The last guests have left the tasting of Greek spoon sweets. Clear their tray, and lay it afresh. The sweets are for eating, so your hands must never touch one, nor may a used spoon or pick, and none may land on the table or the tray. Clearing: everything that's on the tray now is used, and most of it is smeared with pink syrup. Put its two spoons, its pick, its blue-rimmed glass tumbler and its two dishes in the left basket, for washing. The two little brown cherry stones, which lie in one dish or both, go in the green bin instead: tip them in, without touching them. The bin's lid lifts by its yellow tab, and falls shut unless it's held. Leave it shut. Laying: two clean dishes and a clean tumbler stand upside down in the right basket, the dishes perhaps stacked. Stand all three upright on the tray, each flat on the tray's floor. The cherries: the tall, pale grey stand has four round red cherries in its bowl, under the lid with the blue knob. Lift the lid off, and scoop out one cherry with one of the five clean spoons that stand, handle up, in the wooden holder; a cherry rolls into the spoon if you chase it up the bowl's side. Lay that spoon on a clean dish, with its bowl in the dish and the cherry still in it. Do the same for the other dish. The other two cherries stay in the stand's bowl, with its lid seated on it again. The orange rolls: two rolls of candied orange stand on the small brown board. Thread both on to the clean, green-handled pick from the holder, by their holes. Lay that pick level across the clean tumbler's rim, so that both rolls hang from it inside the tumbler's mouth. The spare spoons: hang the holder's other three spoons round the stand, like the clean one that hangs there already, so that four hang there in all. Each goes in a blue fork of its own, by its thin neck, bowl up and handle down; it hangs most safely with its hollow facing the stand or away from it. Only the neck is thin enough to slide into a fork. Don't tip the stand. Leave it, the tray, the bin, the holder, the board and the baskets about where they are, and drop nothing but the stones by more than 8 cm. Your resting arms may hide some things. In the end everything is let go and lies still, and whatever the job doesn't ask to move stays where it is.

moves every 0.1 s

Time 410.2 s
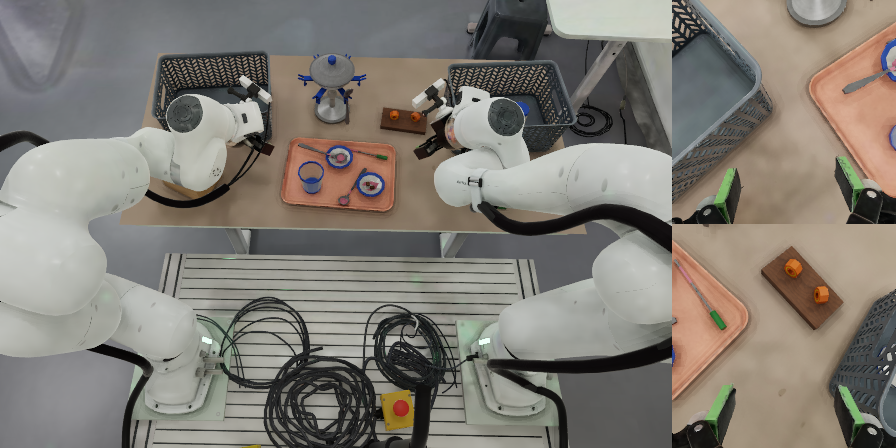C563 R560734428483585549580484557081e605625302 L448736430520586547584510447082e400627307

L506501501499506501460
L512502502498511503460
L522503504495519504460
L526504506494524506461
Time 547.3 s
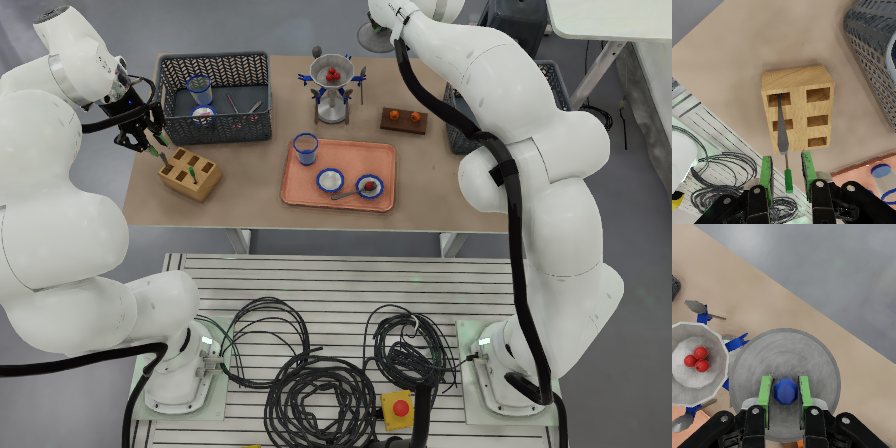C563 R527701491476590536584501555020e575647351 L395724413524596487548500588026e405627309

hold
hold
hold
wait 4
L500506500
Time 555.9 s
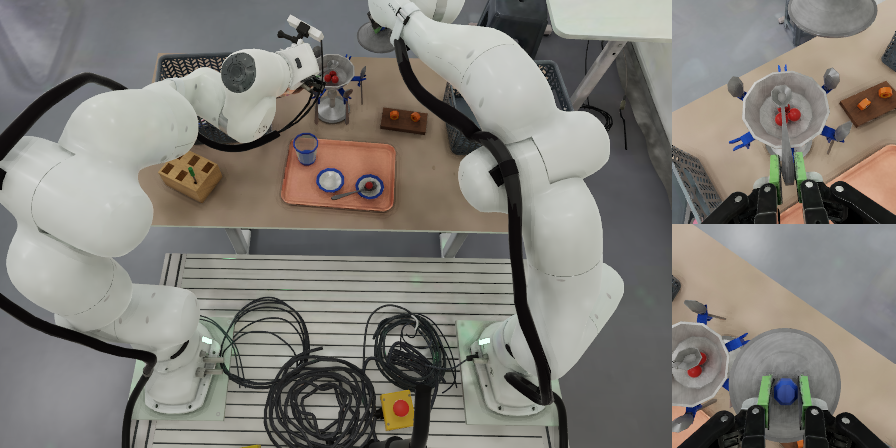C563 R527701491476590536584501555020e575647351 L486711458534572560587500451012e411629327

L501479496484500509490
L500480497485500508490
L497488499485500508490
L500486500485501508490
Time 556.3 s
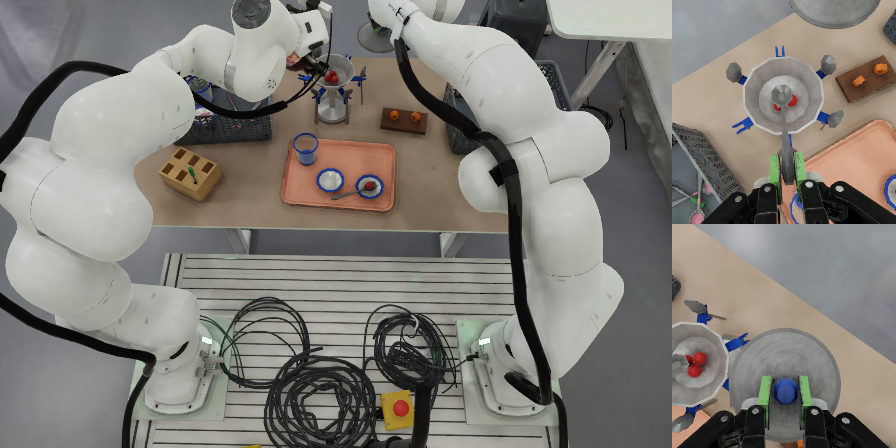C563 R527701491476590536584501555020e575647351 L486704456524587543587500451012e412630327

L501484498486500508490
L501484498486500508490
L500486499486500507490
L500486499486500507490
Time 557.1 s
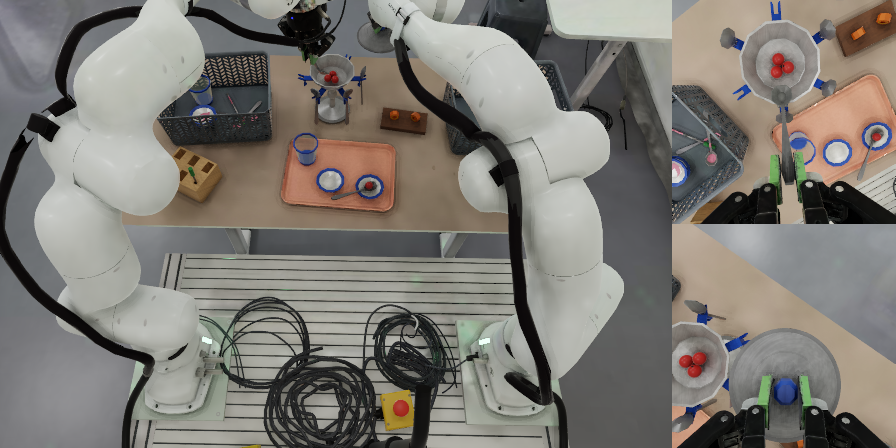C563 R527701491476590536584501555020e575647351 L485694455506599511587501450012e416637347

hold
L501500498
hold
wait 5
L497501504500507500490
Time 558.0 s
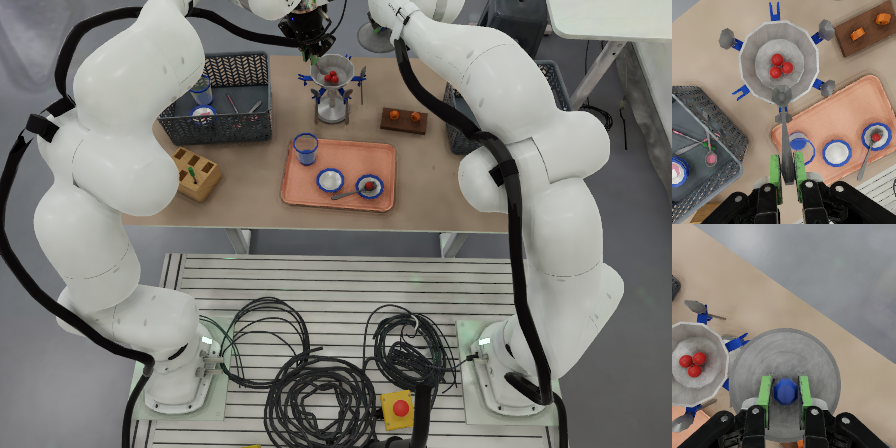C563 R527701491476590536584501555020e575647351 L485694455506599511586501448012e416637347

L493503509499513500490
L488505514499519500490
L487506516499522500490
L488505515499523500490
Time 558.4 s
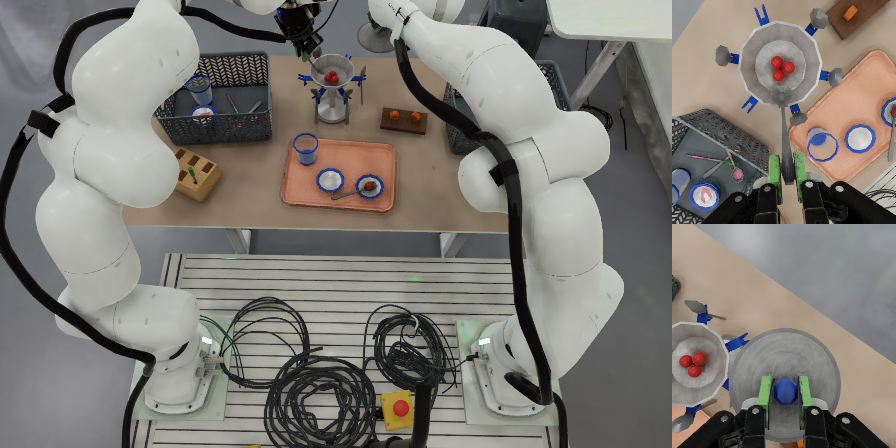C563 R527701491476590536584501555020e575647351 L480696461508599509568501426012e415639350

L488504515499523500490
L491507513498519501490
L494510512498515502490
L502514508497508504490
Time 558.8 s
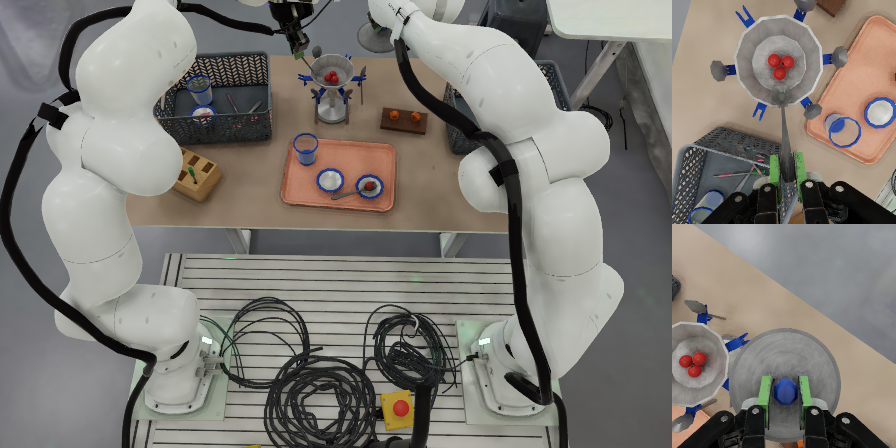C563 R527701491476590536584501555020e575647351 L477700465509600504547500412012e414643356

L506517506497502506490
L509514504499499504490
L508510505501499500490
L504507505503500496490
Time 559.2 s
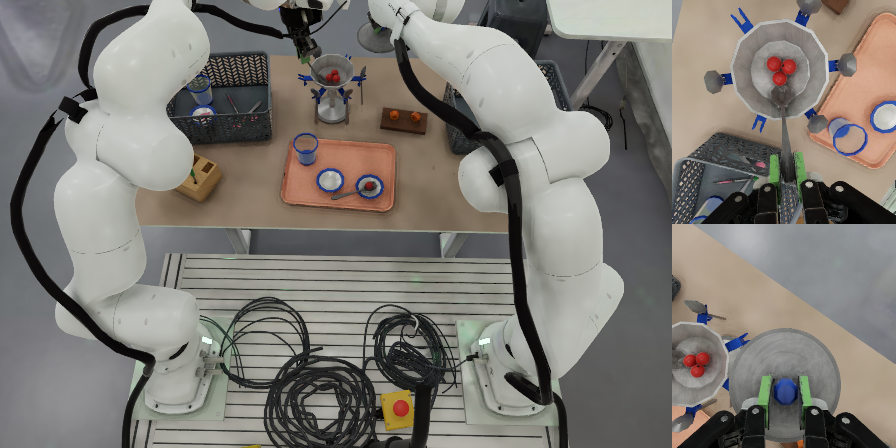C563 R527701491476590536584501555020e575647351 L480705467506600504547500412012e416646360

L505509503503500494490
L504511502505500490490
L502512500506500488490
L499513499507500487490
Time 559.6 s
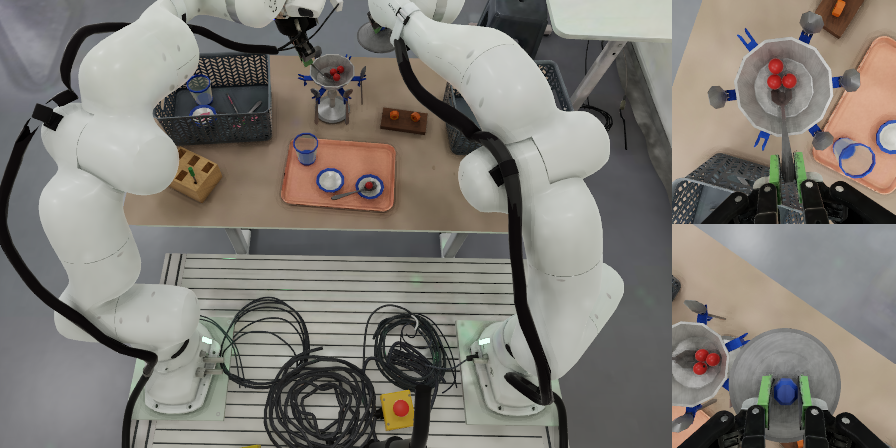C563 R527701491476590536584501555020e575647351 L481709469521597511547500412012e412641355

L501513498507500487490
L505512500507500488490
L504510501507500489490
L506507501505500491490
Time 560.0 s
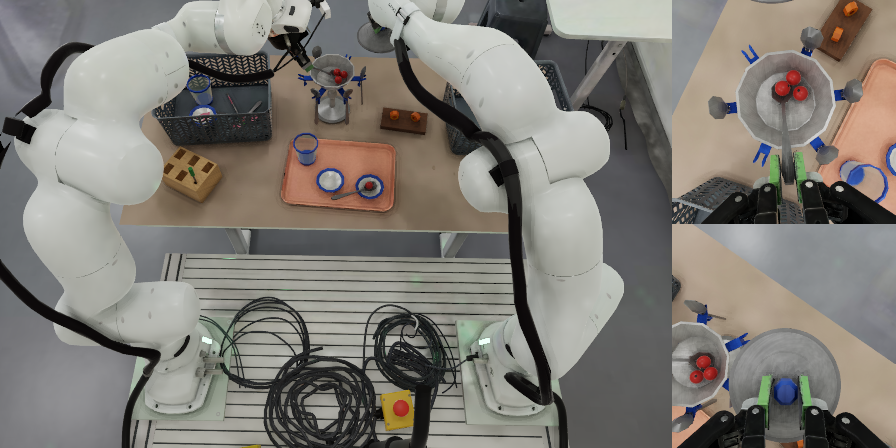C563 R527701491476590536584501555020e575647351 L483713469536591520547501412012e409637348

L507504501503500493490
L507502503502501495490
L507502504503501495490
L504498502503500494490
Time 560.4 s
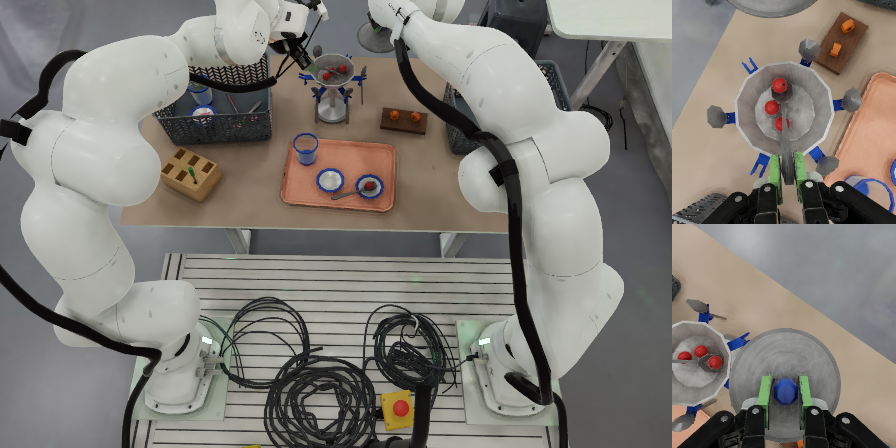C563 R527701491476590536584501555020e575647351 L485713470543587523547500412012e408636347

L501493500503500494490
L496491496504501492490
L493495495506500490490
L490503493507500488490
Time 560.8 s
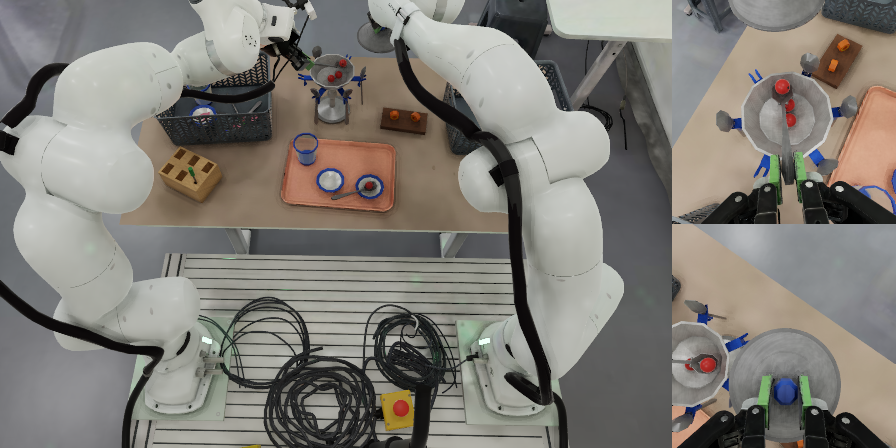C563 R527701491476590536584501555020e575647351 L483711469553579529547500412012e407634343

L491504492507500488490
L493502493506501488490
L492501495506501490490
L497500497503501494490
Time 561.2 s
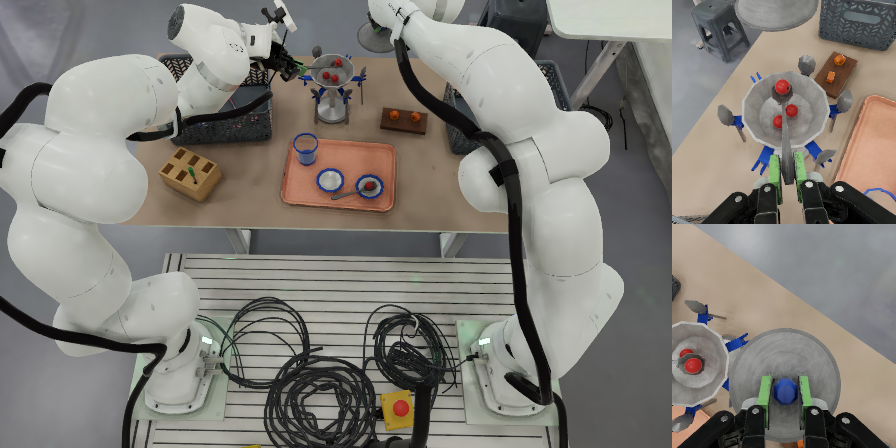C563 R527701491476590536584501555020e575647351 L479713467564569534547500412012e406632338

hold
L503498500
hold
hold
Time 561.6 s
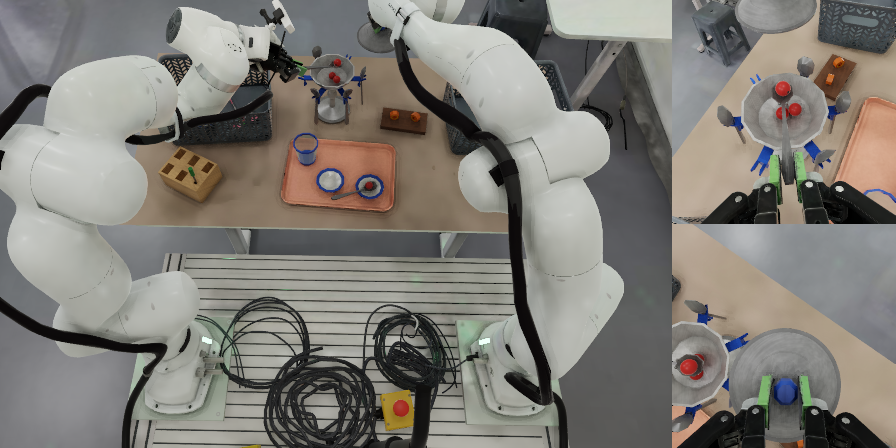C563 R527701491476590536584501555020e575647351 L479712467565567535547500412012e406632338

hold
hold
hold
hold
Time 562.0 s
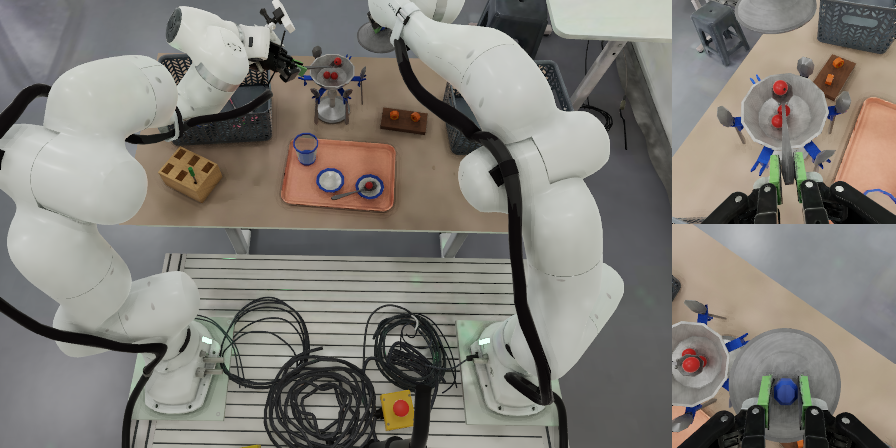C563 R527701491476590536584501555020e575647351 L479712467565567534547500412012e406632338

hold
hold
hold
hold
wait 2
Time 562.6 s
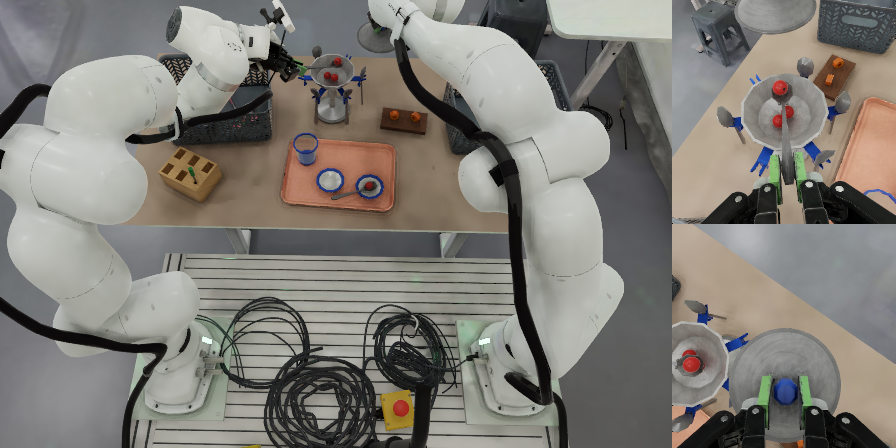C563 R527701491476590536584501555020e575647351 L479712467565567534547500412012e406632337

hold
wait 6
L500490491
L499481481500501501490
L497480465500502501490
